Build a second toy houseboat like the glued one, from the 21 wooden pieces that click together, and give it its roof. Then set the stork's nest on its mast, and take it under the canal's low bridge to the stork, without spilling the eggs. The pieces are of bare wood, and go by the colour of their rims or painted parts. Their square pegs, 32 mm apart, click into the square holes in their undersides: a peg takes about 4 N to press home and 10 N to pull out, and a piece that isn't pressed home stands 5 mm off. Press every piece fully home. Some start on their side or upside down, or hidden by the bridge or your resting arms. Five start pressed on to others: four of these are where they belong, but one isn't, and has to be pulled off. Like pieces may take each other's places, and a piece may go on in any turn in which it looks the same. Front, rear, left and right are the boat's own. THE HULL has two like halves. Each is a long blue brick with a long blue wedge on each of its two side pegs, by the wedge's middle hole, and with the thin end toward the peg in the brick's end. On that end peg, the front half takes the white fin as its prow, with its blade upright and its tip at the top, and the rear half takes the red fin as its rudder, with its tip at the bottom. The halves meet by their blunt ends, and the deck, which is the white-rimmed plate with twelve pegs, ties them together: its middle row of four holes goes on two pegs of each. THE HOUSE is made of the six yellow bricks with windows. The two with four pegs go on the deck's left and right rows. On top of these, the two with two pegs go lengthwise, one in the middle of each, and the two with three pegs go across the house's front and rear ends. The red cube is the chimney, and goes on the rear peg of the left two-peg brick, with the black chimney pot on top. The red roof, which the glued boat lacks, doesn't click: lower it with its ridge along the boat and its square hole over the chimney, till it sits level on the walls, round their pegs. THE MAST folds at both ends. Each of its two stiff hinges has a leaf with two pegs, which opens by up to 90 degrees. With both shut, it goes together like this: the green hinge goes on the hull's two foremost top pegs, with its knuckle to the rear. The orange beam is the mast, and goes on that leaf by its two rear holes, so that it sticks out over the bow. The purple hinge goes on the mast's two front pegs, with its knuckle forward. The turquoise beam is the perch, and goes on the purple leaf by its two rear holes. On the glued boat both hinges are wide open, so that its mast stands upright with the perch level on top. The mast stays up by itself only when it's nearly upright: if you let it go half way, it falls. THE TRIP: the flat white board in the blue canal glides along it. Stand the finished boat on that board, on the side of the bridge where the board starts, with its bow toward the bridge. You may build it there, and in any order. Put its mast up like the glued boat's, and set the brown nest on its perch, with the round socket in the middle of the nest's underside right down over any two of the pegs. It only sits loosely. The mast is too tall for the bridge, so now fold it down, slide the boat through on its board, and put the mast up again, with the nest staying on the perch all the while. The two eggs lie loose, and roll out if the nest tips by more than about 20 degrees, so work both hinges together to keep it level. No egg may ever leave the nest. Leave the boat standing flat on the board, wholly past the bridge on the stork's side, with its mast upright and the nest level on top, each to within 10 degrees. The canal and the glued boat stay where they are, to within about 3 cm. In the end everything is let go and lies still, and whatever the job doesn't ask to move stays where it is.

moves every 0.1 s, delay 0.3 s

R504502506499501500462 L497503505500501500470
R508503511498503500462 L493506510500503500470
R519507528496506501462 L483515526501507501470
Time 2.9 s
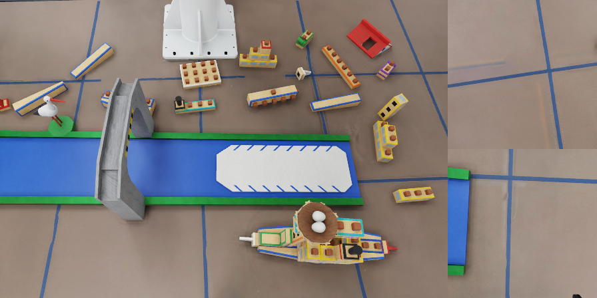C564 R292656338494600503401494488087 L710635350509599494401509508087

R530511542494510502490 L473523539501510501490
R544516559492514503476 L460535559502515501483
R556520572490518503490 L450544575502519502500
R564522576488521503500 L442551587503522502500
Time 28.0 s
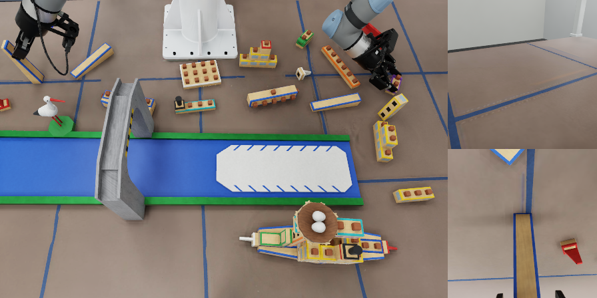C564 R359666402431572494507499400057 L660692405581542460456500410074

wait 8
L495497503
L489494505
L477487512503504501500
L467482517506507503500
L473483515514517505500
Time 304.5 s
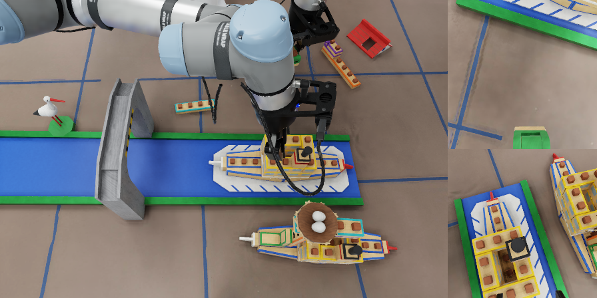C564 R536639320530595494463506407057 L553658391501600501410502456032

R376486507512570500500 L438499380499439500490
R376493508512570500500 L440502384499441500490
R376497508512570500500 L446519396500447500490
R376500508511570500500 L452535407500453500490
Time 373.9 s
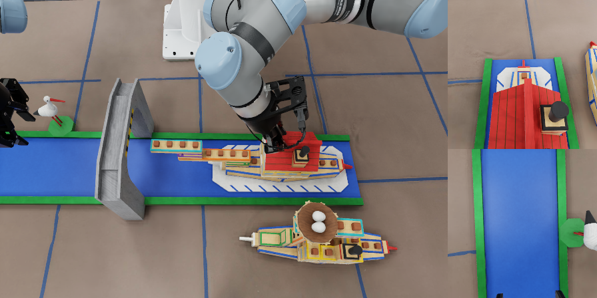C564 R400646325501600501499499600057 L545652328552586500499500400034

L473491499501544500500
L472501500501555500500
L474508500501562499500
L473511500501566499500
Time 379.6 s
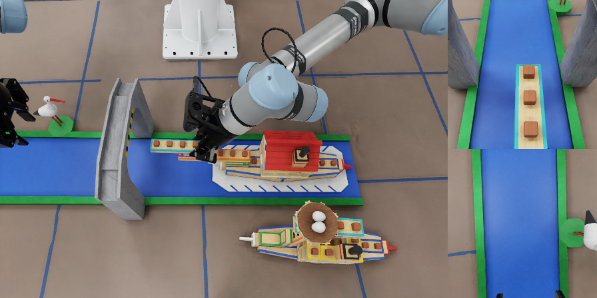C564 R400646325501600501499499600057 L490668328451587500500500600032

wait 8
L502494500
L504487500
L508476500
L512467500
L516461500
L519458500
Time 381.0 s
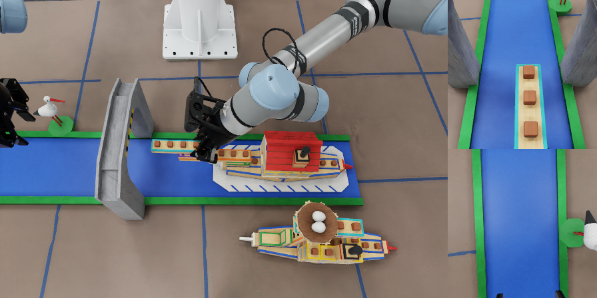C564 R400646325501600501499499600057 L491668328451587500500500600032

L523457500
L526457500
L529459500
L531460500
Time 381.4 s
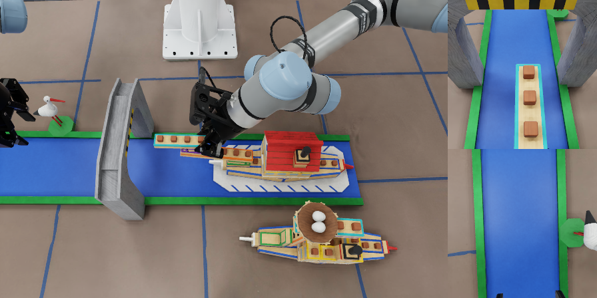C564 R400646325501600501499499600057 L495658328451587500500500600032

L534463500
L536464500
L538467501
L540470501
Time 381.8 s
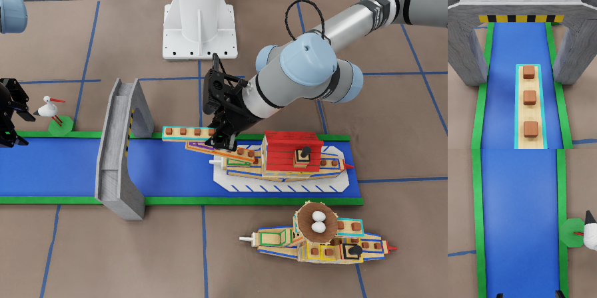C564 R400646325501600501499499600057 L501650328451587500500500600032

L542473501
L543476500
L544479500
L546482500
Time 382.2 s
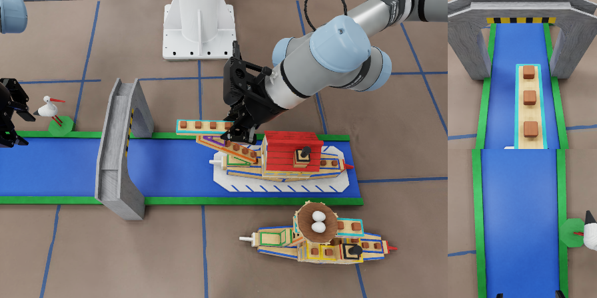C564 R400646325501600501499499600057 L510642328451587500500500600032

L547485500
L548488500
L549491500
L549494500
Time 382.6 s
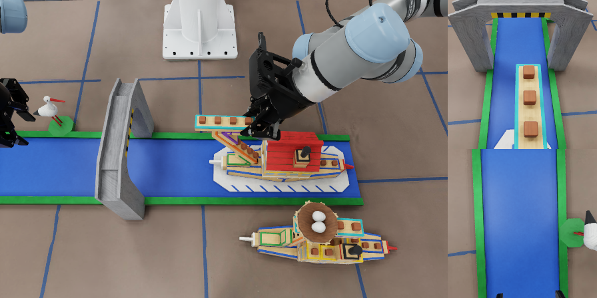C564 R400646325501600501499499600057 L521637328451587500500500600032

L549499500
L549502500
L543504500
L538506501
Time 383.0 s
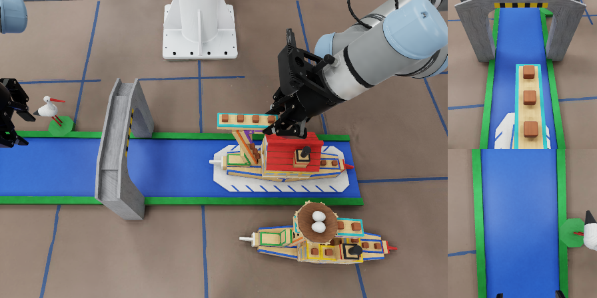C564 R400646325501600501499499600057 L533634328451587500500500600032

L527505501
L517504501
L509502501
L504501501
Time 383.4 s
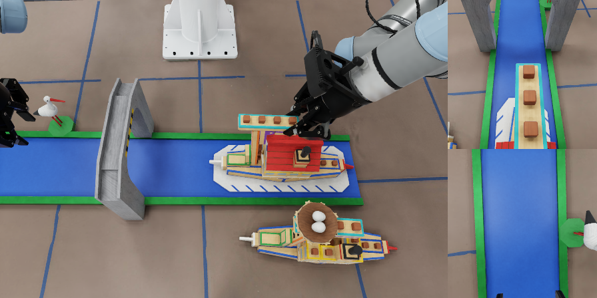C564 R400646325501600501499499600057 L543635328451587500500500600032

hold
hold
hold
hold
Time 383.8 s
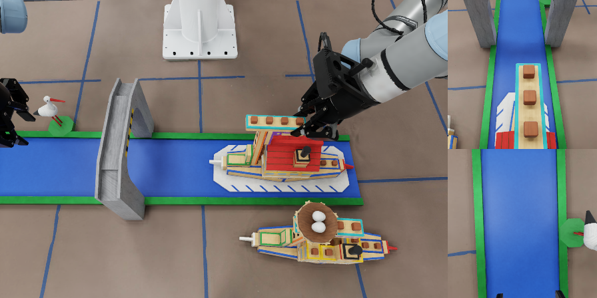C564 R400646325501600501499499600057 L547636328451587500500500600032

L500500501501500500540
L500500501500500500540
L500500501500500500540
L499500500500500500540
L499500500500500500540
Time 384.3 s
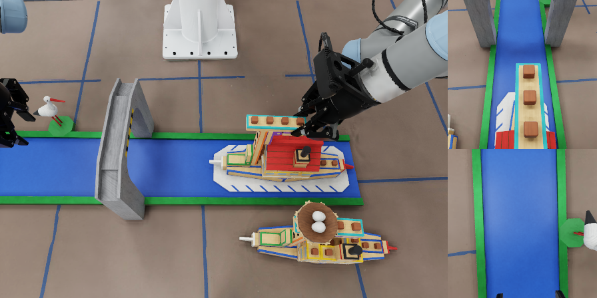C564 R400646325501600501499499600057 L547636328451587500500500600032

L499499500500500500534
L499499500500500500520
L499499500500500500515
L499499500500500500509
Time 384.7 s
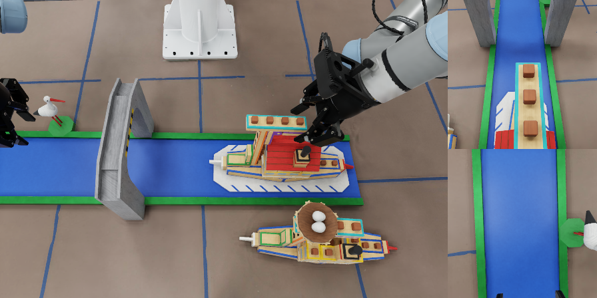C564 R400646325501600501499499600057 L547636328451587500500500600072

hold
hold
hold
hold
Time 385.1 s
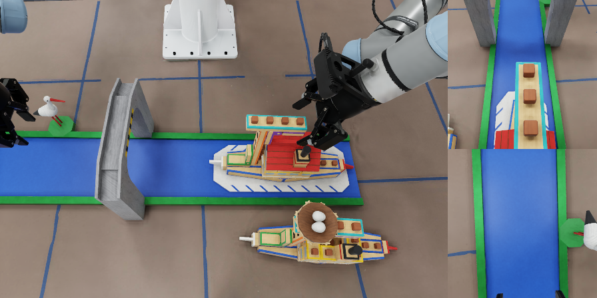C564 R400646325501600501499499600057 L547636328451587500500500600087

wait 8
L503495500
L506490500
L514477495
L521466490500500498500
L523467470500500496500
L522470452500501493500
L520476426500501490500
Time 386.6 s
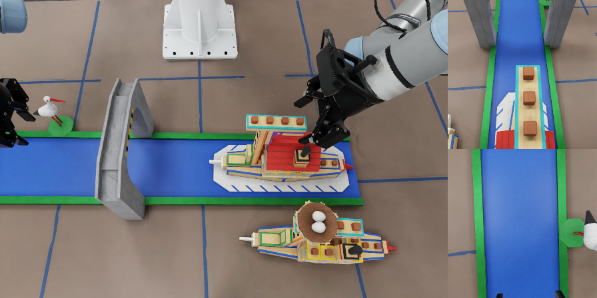C564 R400646325501600501499499600057 L548633328451587500500500600087

L519482407500502487500
L519485393500502485500
L519487386500502484500
L517488394500502485500
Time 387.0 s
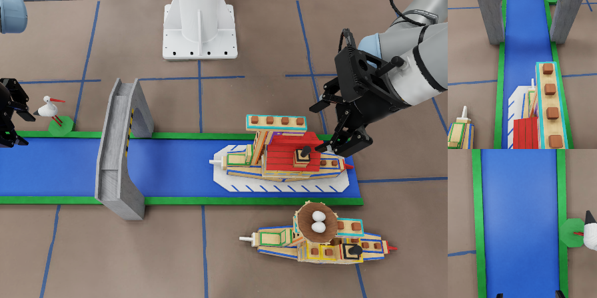C564 R400646325501600501499499600057 L553626318455589501501500600087

L516489404500501486500
L512491425500501489500
L510493444500501492500
L507495464500501495500
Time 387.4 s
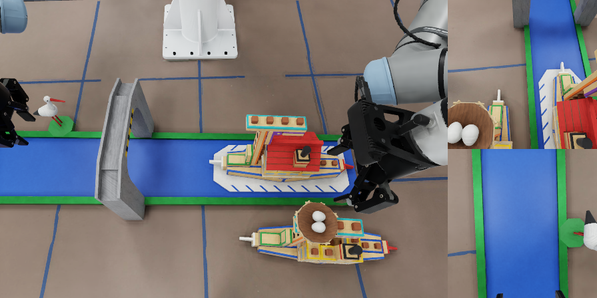C564 R400646325501600501499499600057 L558623292467594501503500600087

L504497479
L503498489
L502499494
L501500497
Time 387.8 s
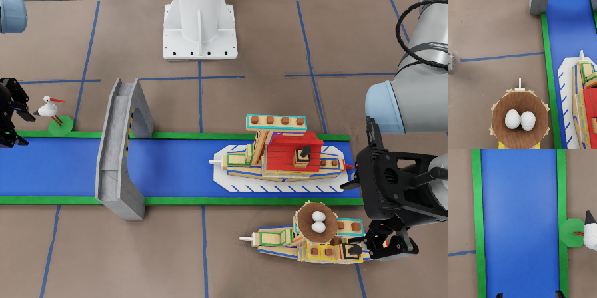C564 R400646325501600501499499600057 L560622277474596502504499600087

L501500498
hold
hold
hold
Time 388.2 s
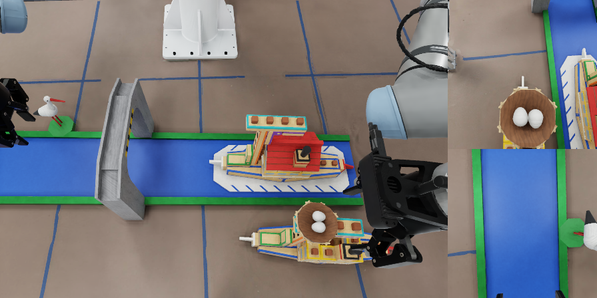C564 R400646325501600501499499600057 L561621275475597502504499600087

L495502500500501502500
L490505500500502503500
L478513501500504507500
L468520503501506510500
L466528504501505510500
L469532504501504508500
L477529504501503505500
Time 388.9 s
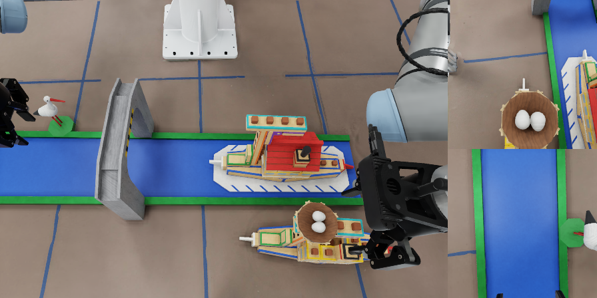C564 R400646325501600501499499600057 L559622274472596502505500600087

L483526504501502503500
L489518503
L493512503
L495507502
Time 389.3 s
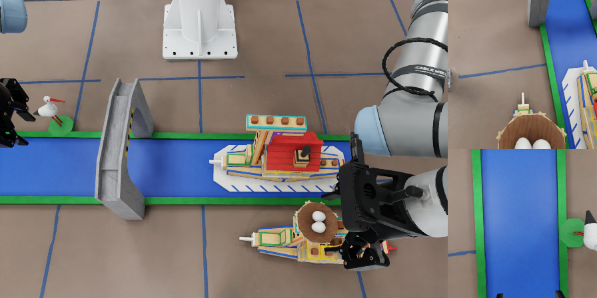C564 R400646325501600501499499600057 L552629275466594503509500600087

L497504502
L497503502
L498502502
L498502502
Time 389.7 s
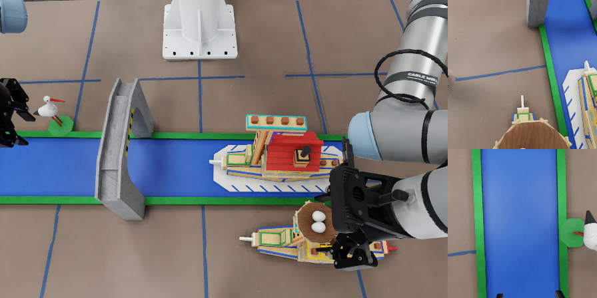C564 R400646325501600501499499600057 L551632275465594504510500600087

L498502502
L498502502
L498502502
L498502502
L498501501
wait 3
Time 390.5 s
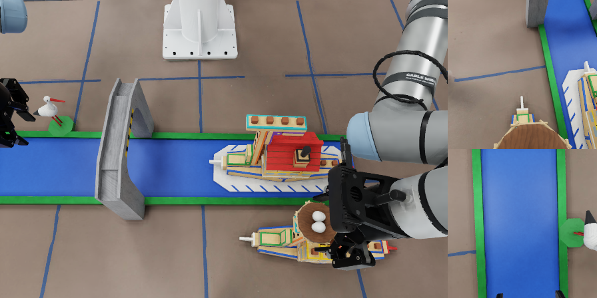C564 R400646325501600501499499600057 L550632275465594504510499600087

hold
L500500500500500500460
L501500500500500500460
L501500500500500500460
hold
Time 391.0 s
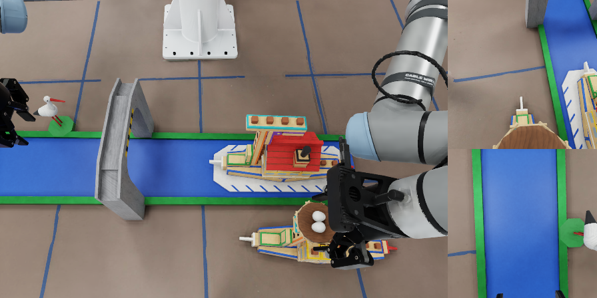C564 R400646325501600501499499600057 L550633275465594504510499599087

L501500500500500500460
L501500500500500500460
L501500500500500500460
hold
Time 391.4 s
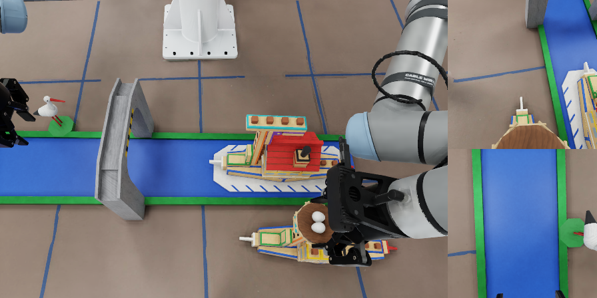C564 R400646325501600501499499600057 L550633275465594504510499599077

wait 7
L501496500
L501491500
L501480499
L500470499
L499469499
L499469499
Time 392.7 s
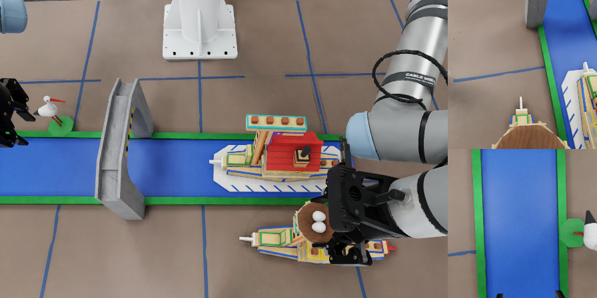C564 R400646325501600501499499600057 L550632276465594504510499599077

L497477499
L497484499
L498490499
L498494499
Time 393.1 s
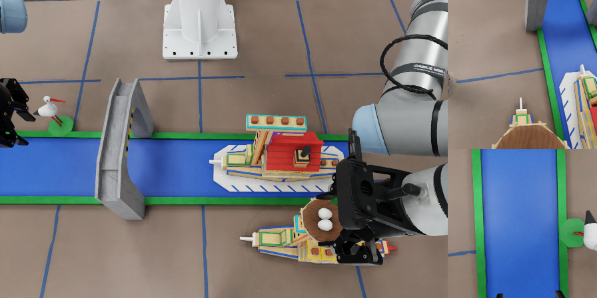C564 R400646325501600501499499600057 L550626275465594505510499600077

L498495500
L497496500
L497497500
L498497499
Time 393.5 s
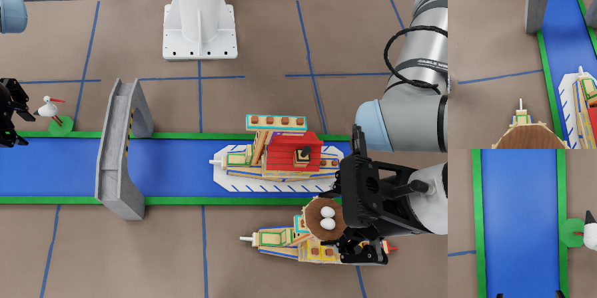C564 R400646325501600501499499600057 L550624275465594505510499600077

L498498499
L498498499
L498498499
L498498499
L498498499
L498498499
L499498500
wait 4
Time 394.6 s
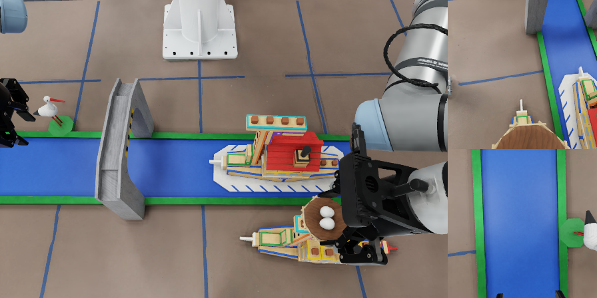C564 R400646325501600501499499600057 L550622275465593504510499599077

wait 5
L498501505
L496500511
L489498527500502500490
L483496542500504500490
L476495557500505500490
L472494567500506500490
L470493574500507500490
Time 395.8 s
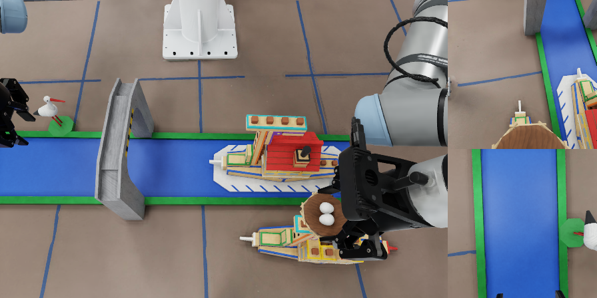C564 R400646325501600501499499600057 L549622279465593504511499599077

L469493578500507500490
L468492580500507500490
L468492580500507500490
L468492581500507500490
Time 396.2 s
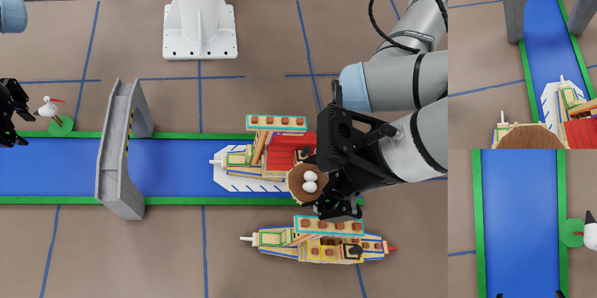C564 R400646325501600501499499600057 L543620292465593506515499599077

L468493580500507500490
L473503570501506500490
L477513559501505500490
L484520541501504500490
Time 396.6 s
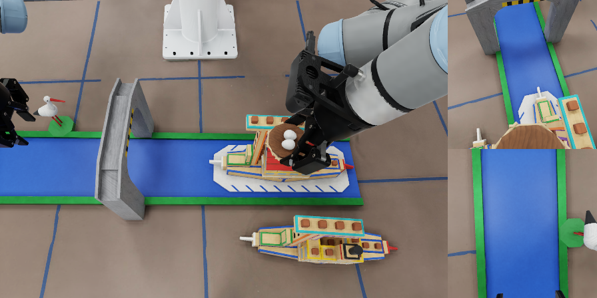C564 R400646325501600501499499600057 L534618313465593508521500598077

L489523527
L493519515
L496513508
L497508504
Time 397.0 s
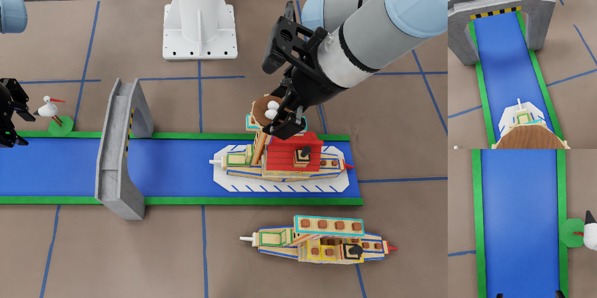C564 R400646325501600501499499600057 L529620325466593510525499597077

L498504502
L498503502
L498502501
L498502501
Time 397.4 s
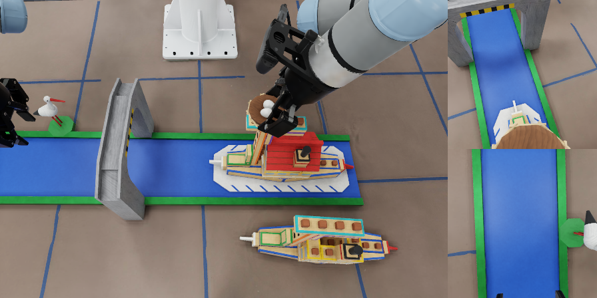C564 R400646325501600501499499600057 L528623328466593510526499597077

L498501501
L499501501
hold
hold
hold
L498501501
L498501501
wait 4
L499502500
L500505500499500501490
L500508500
L501511499
L502512499
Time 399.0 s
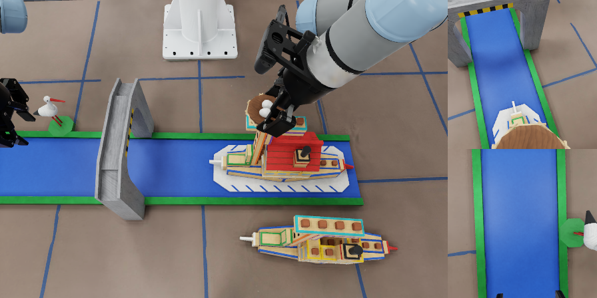C564 R400646325501600501499499600057 L528624328466593510526499597077

L501511499
L501510500
L501509500
L501507500
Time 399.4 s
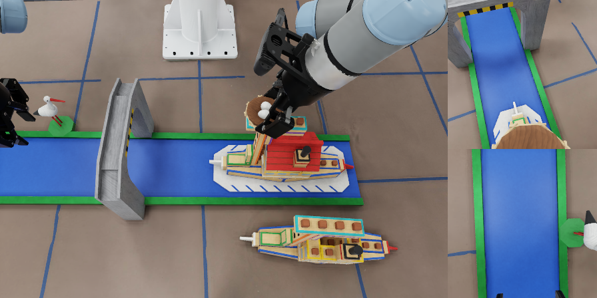C564 R400646325501600501499499600057 L528626328465593510526500597077

L502506500
L502504499
L502503499
L502502499
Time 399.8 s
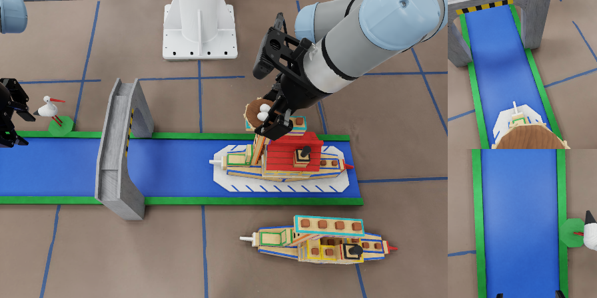C564 R400646325501600501499499600057 L527628328465593510526500597077

L501502500
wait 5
L501500499500500500514
L501500499500500500510
L501500500500500500510
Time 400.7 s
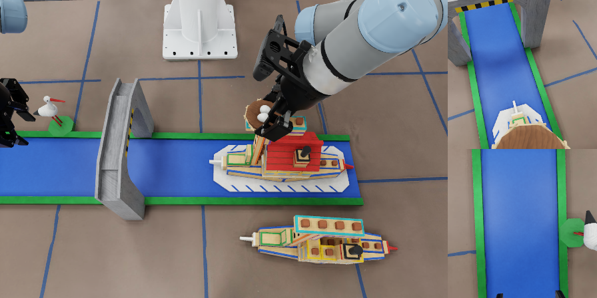C564 R400646325501600501499499600057 L528629328465593510526500597077

L500499500500500500510
L500499500500500500509
hold
hold
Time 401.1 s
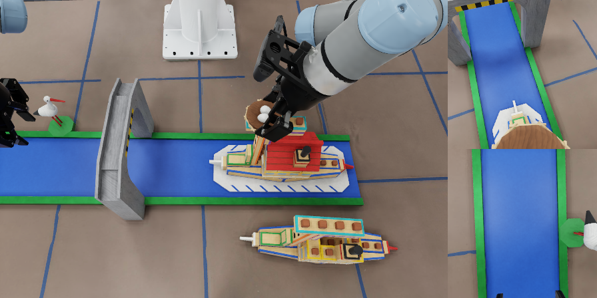C564 R400646325501600501499499600057 L528629328465593510526500597083

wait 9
L503494499
L505487498
L517474497500498501500
L528463495501497502500
L548474496501491505500
L567490498502485508500
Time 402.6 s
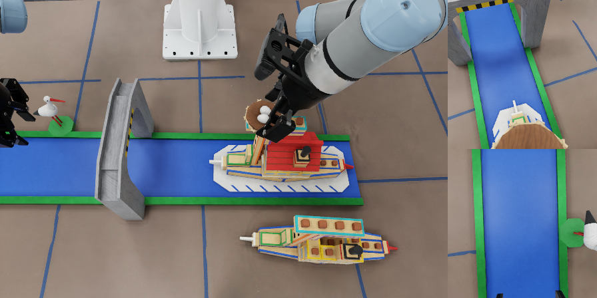C564 R400646325501600501499499600057 L528627328465593510526500597087

L578506500502481510500
L583516501502478511500
L572518502502481509500
L559516503502485508500
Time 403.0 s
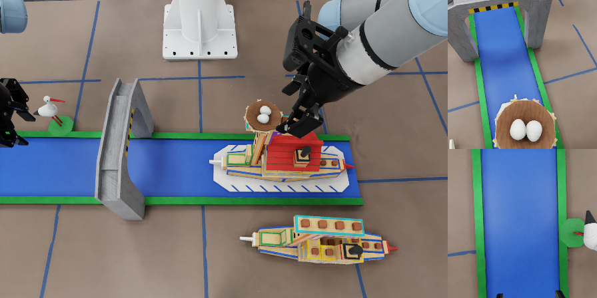C564 R400646325501600501499499600057 L538621327461592508520500598087

L540513502501490505500
L525509502501494503500
L514506501500496501500
L507504501
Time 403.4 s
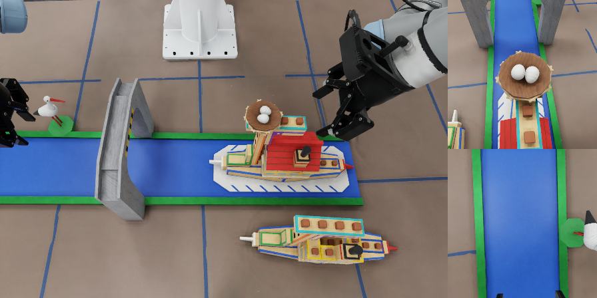C564 R400646325501600501499499600057 L555624327453588502504500600087

L504503500
L503502500
L502501500
L502501500
